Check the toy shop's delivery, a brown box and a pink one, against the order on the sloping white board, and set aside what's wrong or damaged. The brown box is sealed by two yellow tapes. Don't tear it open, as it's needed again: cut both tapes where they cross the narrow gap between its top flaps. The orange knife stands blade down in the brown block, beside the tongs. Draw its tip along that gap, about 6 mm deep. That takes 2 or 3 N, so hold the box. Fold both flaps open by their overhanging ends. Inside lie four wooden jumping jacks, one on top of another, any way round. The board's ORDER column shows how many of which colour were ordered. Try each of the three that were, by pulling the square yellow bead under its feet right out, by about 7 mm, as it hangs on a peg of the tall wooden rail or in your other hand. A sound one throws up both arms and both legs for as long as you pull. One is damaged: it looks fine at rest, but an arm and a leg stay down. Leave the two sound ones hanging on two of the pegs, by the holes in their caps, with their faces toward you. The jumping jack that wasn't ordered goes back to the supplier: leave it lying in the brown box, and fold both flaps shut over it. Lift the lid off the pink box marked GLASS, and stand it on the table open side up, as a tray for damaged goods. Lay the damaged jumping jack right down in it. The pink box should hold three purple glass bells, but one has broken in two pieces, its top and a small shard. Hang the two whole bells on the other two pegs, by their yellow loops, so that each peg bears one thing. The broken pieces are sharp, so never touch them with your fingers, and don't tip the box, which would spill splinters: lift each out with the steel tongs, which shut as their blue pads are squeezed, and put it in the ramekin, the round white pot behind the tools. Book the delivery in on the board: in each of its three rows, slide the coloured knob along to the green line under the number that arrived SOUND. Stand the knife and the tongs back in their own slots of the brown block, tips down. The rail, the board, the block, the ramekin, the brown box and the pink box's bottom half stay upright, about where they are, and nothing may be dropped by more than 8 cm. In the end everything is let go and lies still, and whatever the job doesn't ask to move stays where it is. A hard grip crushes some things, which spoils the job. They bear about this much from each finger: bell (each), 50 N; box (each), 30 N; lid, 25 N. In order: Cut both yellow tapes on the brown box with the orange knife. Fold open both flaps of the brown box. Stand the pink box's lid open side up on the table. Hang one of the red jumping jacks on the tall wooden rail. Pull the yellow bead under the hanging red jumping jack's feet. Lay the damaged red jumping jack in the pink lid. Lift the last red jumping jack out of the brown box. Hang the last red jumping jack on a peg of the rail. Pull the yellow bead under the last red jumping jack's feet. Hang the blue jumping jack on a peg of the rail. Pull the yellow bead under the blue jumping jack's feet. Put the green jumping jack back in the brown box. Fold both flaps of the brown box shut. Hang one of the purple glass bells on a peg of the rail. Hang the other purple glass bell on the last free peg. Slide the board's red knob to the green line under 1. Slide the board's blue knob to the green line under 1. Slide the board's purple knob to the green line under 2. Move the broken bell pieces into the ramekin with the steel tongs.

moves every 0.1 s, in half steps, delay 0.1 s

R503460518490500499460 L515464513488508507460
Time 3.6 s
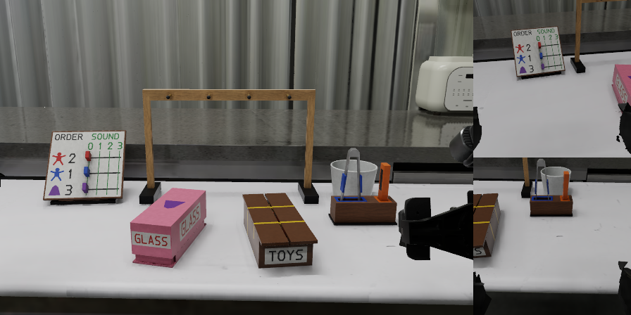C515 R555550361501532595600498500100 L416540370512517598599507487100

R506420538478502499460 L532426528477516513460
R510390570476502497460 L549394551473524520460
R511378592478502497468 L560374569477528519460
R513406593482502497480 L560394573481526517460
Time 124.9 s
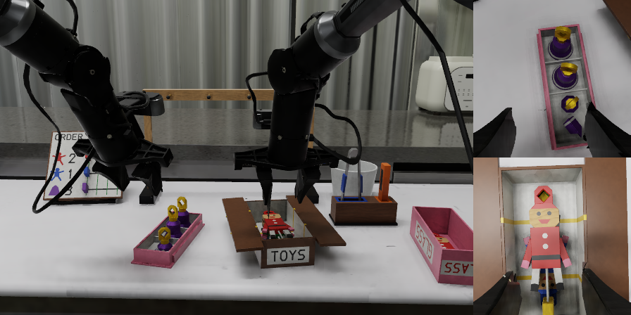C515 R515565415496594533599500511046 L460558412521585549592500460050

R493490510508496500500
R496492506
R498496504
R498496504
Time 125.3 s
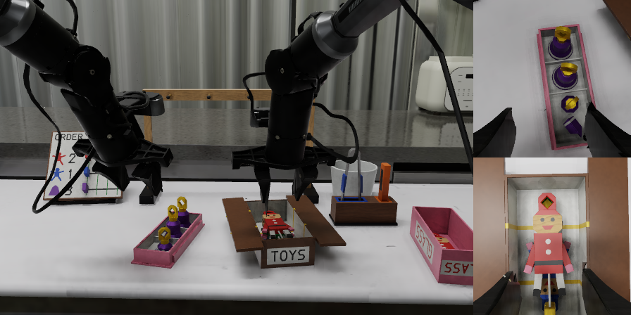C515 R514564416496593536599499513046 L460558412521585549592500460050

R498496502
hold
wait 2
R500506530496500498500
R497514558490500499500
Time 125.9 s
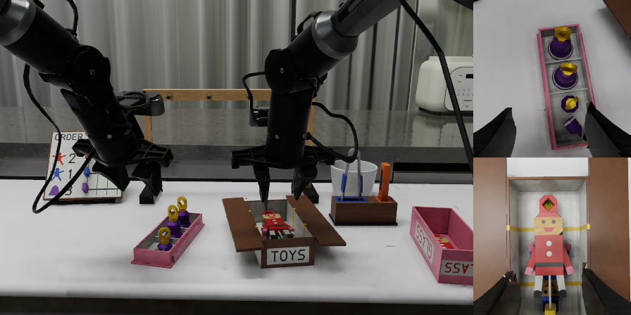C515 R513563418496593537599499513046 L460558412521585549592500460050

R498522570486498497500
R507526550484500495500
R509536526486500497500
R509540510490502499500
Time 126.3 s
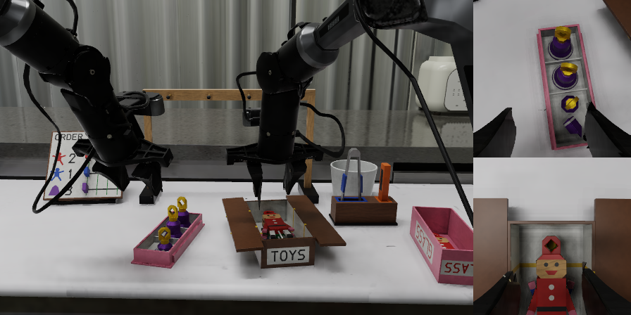C515 R512566428497594533599498515046 L460558412521585549592500460050

R506540502492502500500
R506530502494502500500
R504522502
R506518500
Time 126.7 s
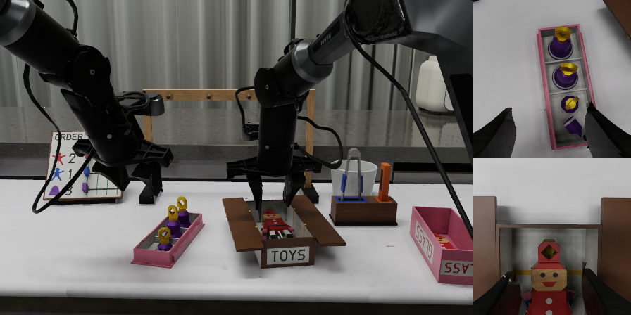C515 R512572429498595530599497515046 L460558412521585549592500460050

R506518500
R506520498
R508524496
R510526493
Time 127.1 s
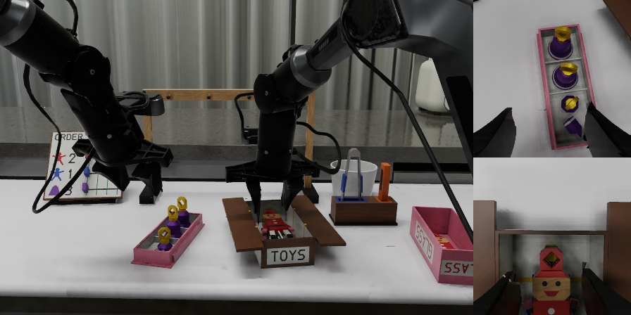C515 R512575430497595531599498515046 L460558412521585549592500460050

R510522493
R512516493
R512510493
R512506493
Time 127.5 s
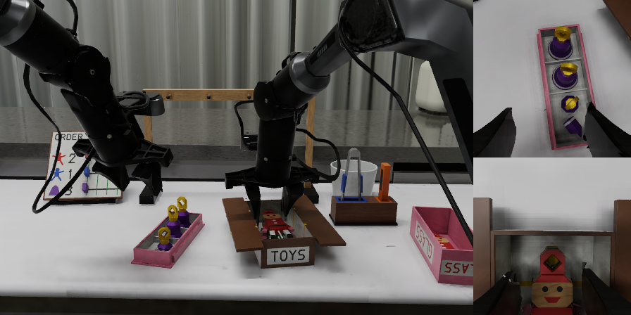C515 R512577430497595531599498515046 L460558412521585549592500460050

R510506491
R510506491
R508504494
R506500496
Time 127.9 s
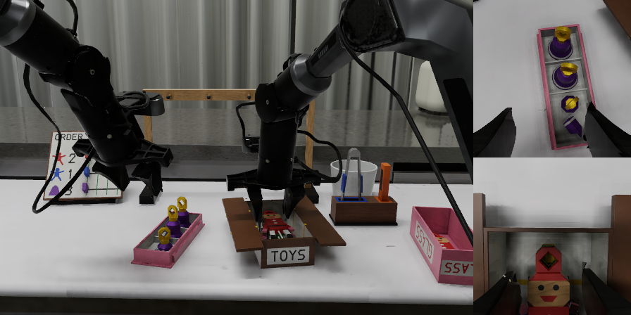C515 R513578429498595530599498515046 L460558412521585549592500460050

hold
R500498498500502502492
R498496500500500502492
R498496500500500500485
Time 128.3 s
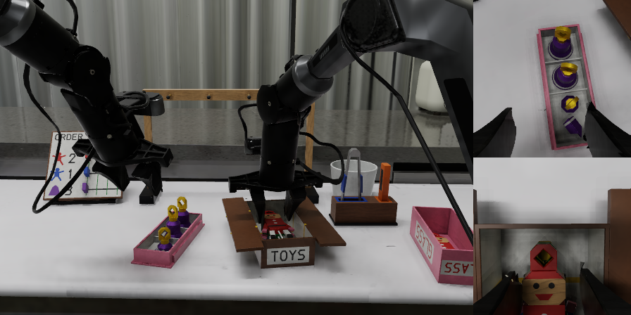C515 R513579429498596529599498514039 L460558412521585549592500460050

R498494502502500500485
R500494502502500500485
R500496502502500500485
R500496502500500500492
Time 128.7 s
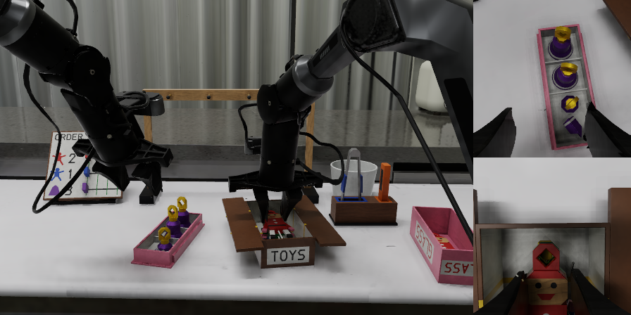C515 R513578429497596529599499513030 L460558412521585549592500460050

R500498500500500500492
R500498500500500500492
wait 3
R500472500
R498446498
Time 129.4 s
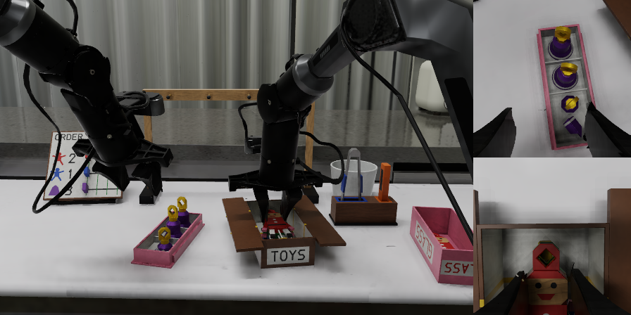C515 R513578429497596529599499513030 L460558412521585549592500460050

R498418498504498502490
R498404498508498504490
R496410498519494509490
R496420500529492516490
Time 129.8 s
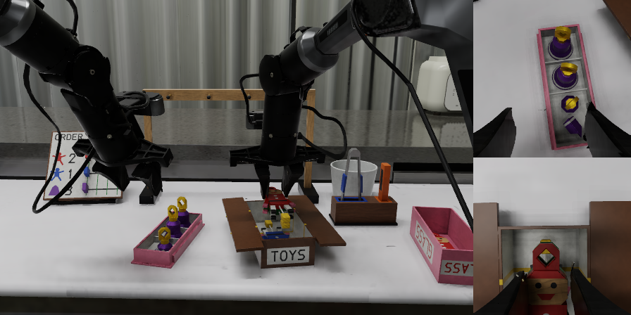C515 R513563429496594534599500513030 L460558412521585549592500460050

R498434502537490520490
R498446508543490522490
R499450512545492522490
R499448516549494521490
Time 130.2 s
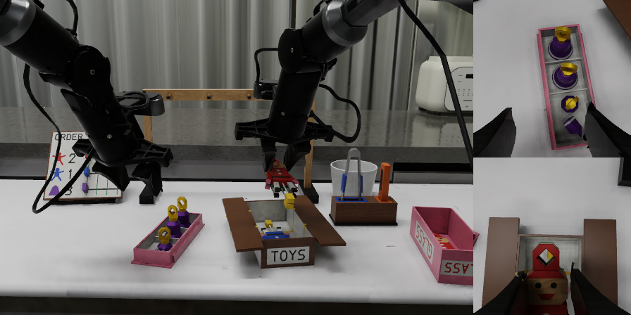C515 R514553428484584551598507519030 L460558412521585549592500460050

R501444520551496519490
R503442522553498519490
R510440528555500517490
R514440531555502517490
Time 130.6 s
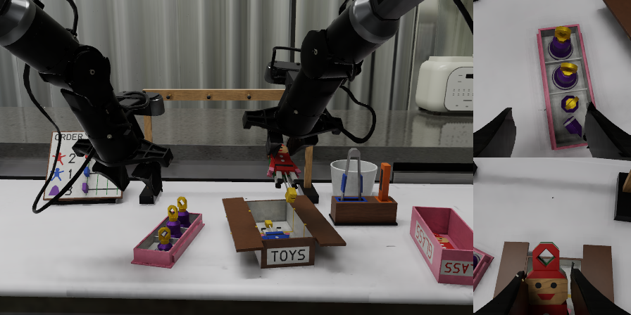C515 R515546429477570567597510522030 L460558412521585549592500460050

R522444537557506515490
R528448542557510511490
R533454550559512509490
R535456558560516505490
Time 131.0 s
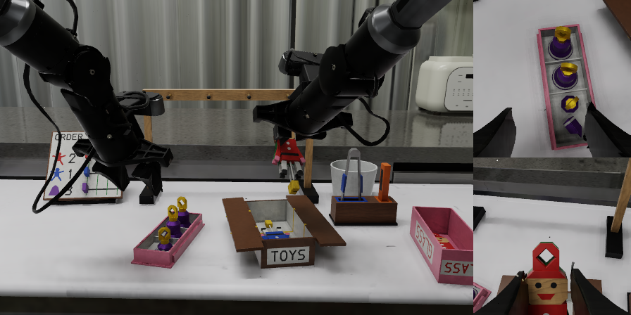C515 R519539433475547585597510522030 L460558412521585549592500460050

R530462564560516503490
R524470567560516501490
R518476567558518499490
R514476565560518497490
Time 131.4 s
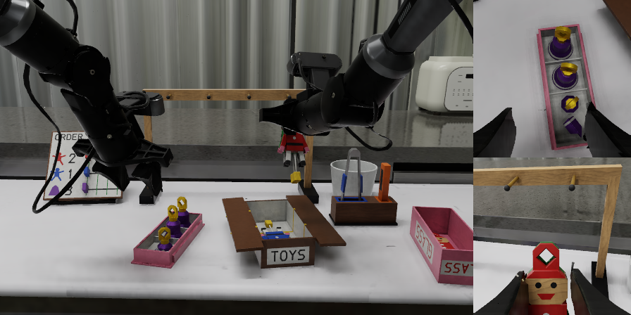C515 R522537441480526595598505519030 L460558412521585549592500460050

R512470567552516497490
R508464566544512500490
R505460558536510500490
R504464544530508500490
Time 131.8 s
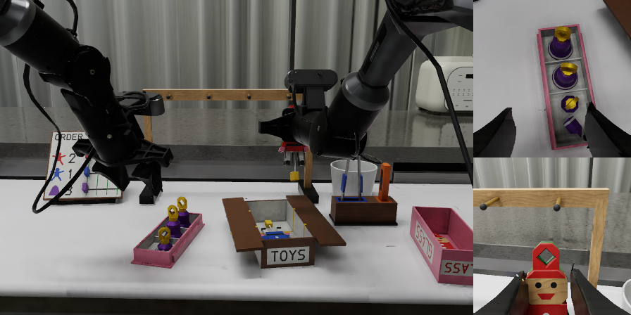C515 R523538451487508599599501513030 L460558412521585549592500460050

R508466536524506501490
R508466532522504501490
R508466530520504501490
R505466526518504501490
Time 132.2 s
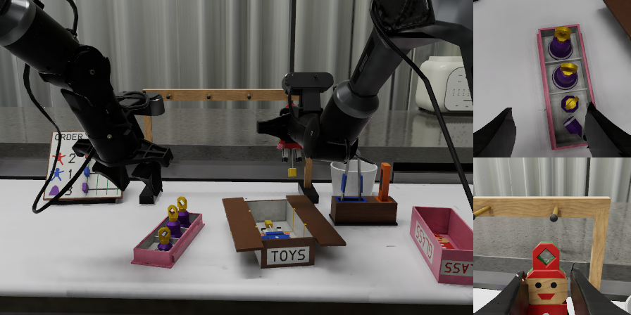C515 R524538457489504599599500511030 L460558412521585549592500460050

R503466524516502501490
R501468522516502499490
R503470524514502499490
R503472518514502499490
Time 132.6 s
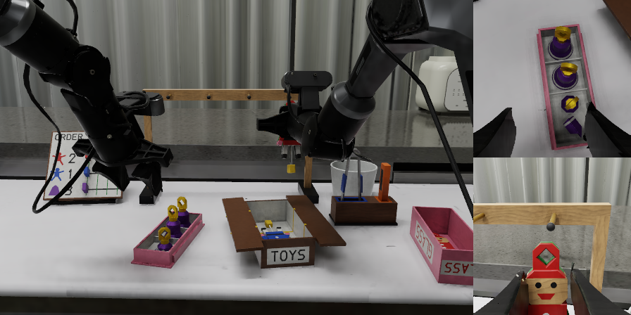C515 R524537460490502599599500510030 L460558412521585549592500460050

R503472512514502499490
R502472506514502499490
R502470506516502499490
R502470506516502499490
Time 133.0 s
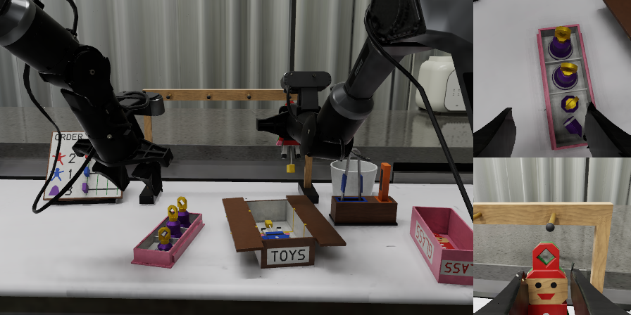C515 R524537461490503599599500510030 L460558412521585549592500460050

R502470506516502499490
R504470504514502501490
R502476502510500501490
R502486500506500500490
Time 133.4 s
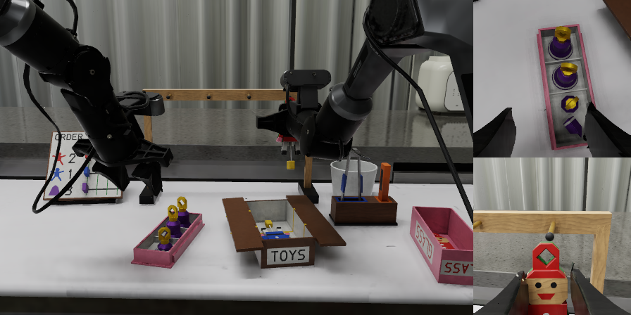C515 R524535462490499600600500510030 L460558412521585549592500460050

R500492500
hold
hold
hold
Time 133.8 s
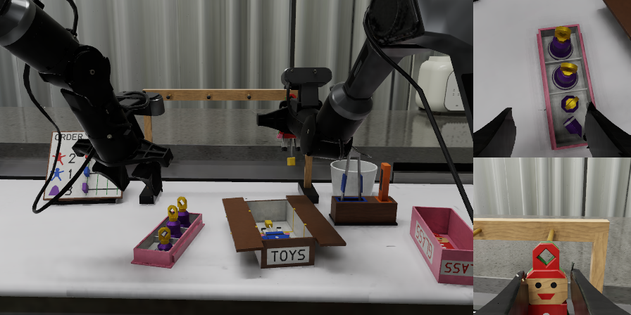C515 R524534462490497599600499510030 L460558412521585549592500460050

hold
R497502478
R496506456498498502490
R495520448482494499490
R493532452466492498490
R490542457456488496490
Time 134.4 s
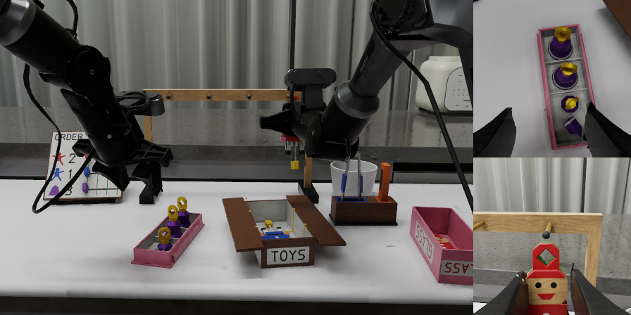C515 R525535457490500599599499510030 L460558412521585549592500460050

R488554459448488495490
R488562457446488493490
R492566456444490493490
R497566452444490493490
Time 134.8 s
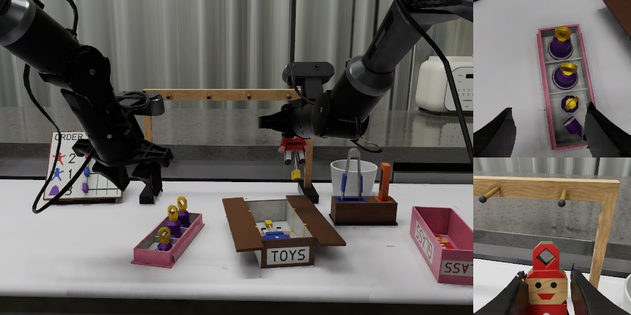C515 R523539451484524596599499517030 L460558412521585549592500460050

R501566450443492491490
R503564448445492491490
R503560448445492489490
R507556448445494489490
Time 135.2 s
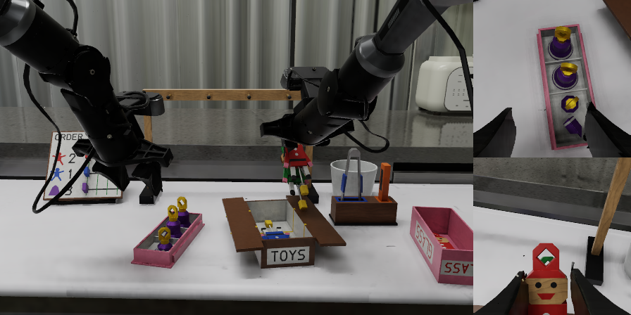C515 R523547443481549585597499523030 L460558412521585549592500460050

R509556445443496489490
R511558443441498489490
R513560439441498489490
R518560435439498487490
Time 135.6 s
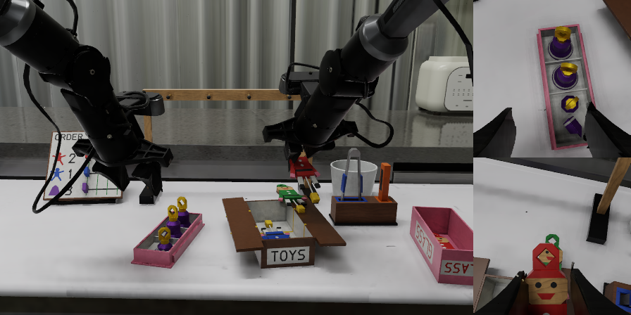C515 R524552437482570569596499526030 L460558412521585549592500460050

R524562433439500485490
R542562428447504489490
R558566423455510490490
R550560433464510496490
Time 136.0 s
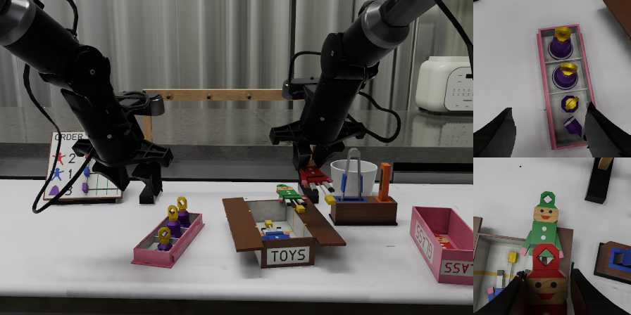C515 R529556429487585552597499526030 L460558412521585549592500460050

R556554433470514498490
R566550434472516500490
R557548439472514500490
R559556441470516500490
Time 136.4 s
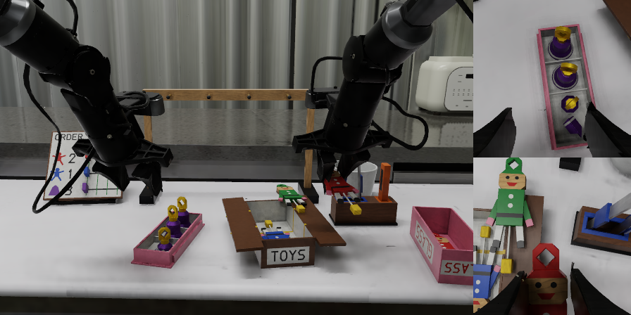C515 R540558424492587548598499518030 L460558412521585549592500460050

R561566439468516500490
R549566439468514500490
R539582442464512502490
R527592446462510502490
